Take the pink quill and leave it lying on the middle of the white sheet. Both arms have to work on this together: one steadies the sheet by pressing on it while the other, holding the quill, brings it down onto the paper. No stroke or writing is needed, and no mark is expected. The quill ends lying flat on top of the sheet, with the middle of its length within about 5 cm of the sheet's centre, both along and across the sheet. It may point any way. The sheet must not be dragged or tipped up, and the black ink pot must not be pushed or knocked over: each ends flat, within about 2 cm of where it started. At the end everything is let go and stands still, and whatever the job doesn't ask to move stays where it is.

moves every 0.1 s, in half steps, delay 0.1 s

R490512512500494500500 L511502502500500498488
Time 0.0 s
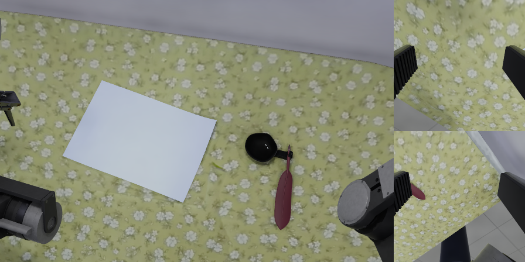C566 R600722331500600493563495423074e564703308 L400762364495600492586509551073e415738320

R484522523500492500500 L516502509502498498488
R460542538500482500492 L535506514503498495479
R442560551502474500492 L552510519503500493488
R432574549502470502490 L569518522501500492481
R427580546504468501500e470558469 L579522522502500491488
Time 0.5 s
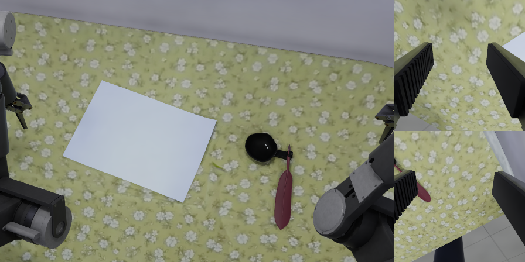C566 R590732341501600495575496434065e556707304 L410765367499600493586505551047e419738318

R424584543506470499493e479570463 L583530521502500489480e518506487
R434590539507470497495 L583536521502500489488e504510489
R431592535512468498493 L571544521502500491481
R426592530516468497500e482580444 L567550520501498492489
R433594525519470494493e494592434 L562552515501500492481
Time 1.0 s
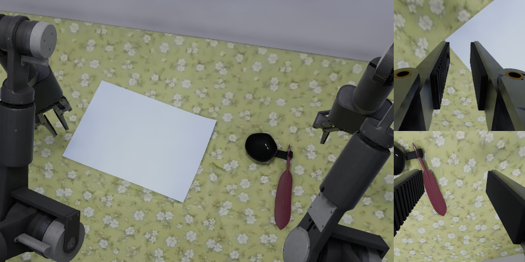C566 R569754354502600506592500461055e547723293 L432774372508600495586495552015e425739313

R443600523521470492495 L552556515502500491489e479526488
R454596515521474494500 L533556512501498494500e466530490
R461588507521478494500e520586421 L514554510501500496500
R478574502517488495500e542576433 L505542507
R500562498513494494500 L499532504500498498500
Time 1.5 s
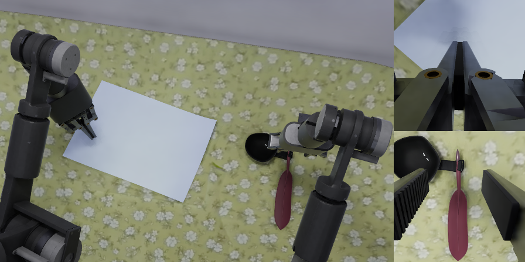C566 R553777360502596528599502485049e546744275 L445788375516599496585488551000e423745309

R507538497509498496500 L495520505e452518507
R507520497e544526484 L493510505e443516513
R510508500e543514500 L481506510
R519502503 L489502508
R511498502 L493500507
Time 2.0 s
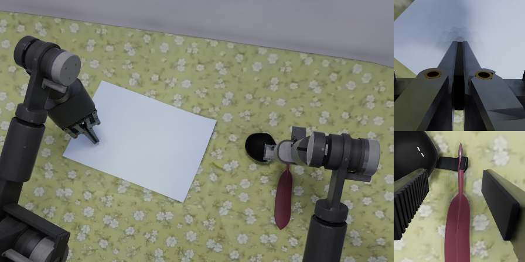C566 R552784360503594533599501487049e554753268 L445792374517598495585488551000e417747309

R509498502 L493500507
R509498502 L495500505
R509498502
R506498501
R504500501
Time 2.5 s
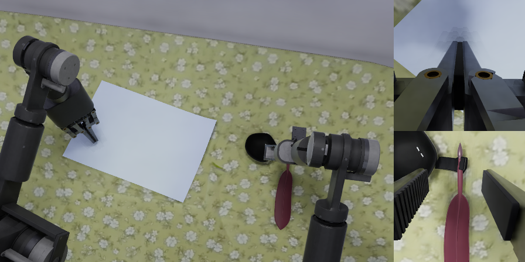C566 R553784360504594533599501487049e554753268 L444792375517599496585488552000e416748310

hold
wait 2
R503508493500502500475
R504516489502502500475 L500502500
R502530491500502500485e542520484 L502506500e467508506
R503542493500504500500e555522488 L500508498e457510508
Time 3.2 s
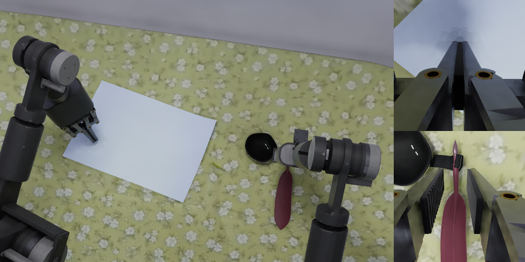C566 R553786359504594534599501486021e555754266 L445792375517598496585487552000e415748310

R511538496 L490508502
R506530497 L496506501
R502520498e539506501 Le471504505
R500512498e548504507 Le463502509
R508504501 L490502502
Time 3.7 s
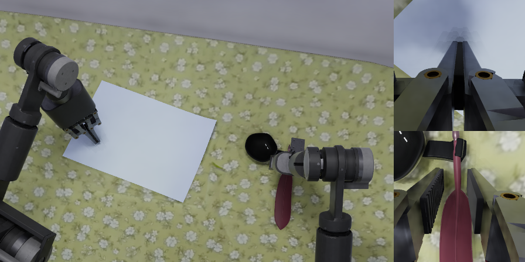C566 R554794359505594534599501484022e564758264 L445793375517598496585488552000e408749312

R504502499 L496502503
hold
hold
hold
hold
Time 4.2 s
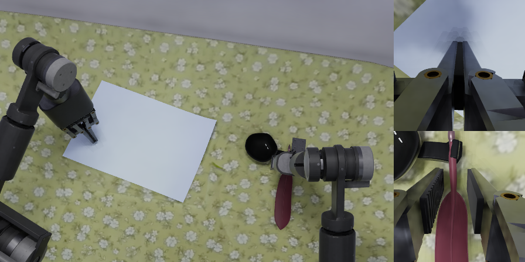C566 R554794359505594534599501484022e567758264 L444793375517599496585488552000e406749312

hold
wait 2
R496500501
R494500503
R494500501e516496507
Re518498507
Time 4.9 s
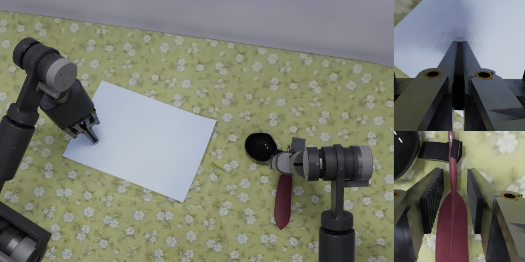C566 R553794359505594534599501484022e567758264 L444793375517599496585488552000e406749312

R504500501
R502500502
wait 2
R500498500500500500495 L500502500500500498507
R500500500500500500495 L500504500
R500500500500500500494 L498504498
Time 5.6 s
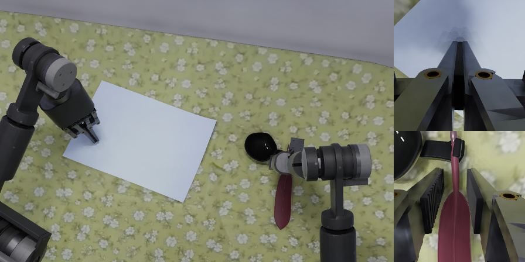C566 R553794359505594534599501484019e569758265 L445793375517598496585487552000e406749312

R500498500500500500494e530496511 L500504498e472502505
R500498500500500500494e537496511 L500506500e467500508
R509498502500498498495 L493506503
R502500500500500500495 L496504501
R498500498500500500495 L500506500
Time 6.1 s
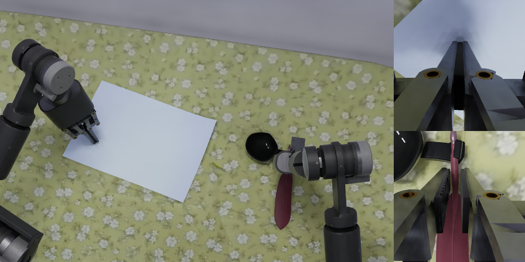C566 R554794359505594534599500485007e573757266 L444795375517598496585487552000e402749313

R498502498498500500495e528496509 L500506500
Re530494509 L500504498e476500504
R500500500 L500500500
R500500500 L500500500
R500500500500500500507 L506500499
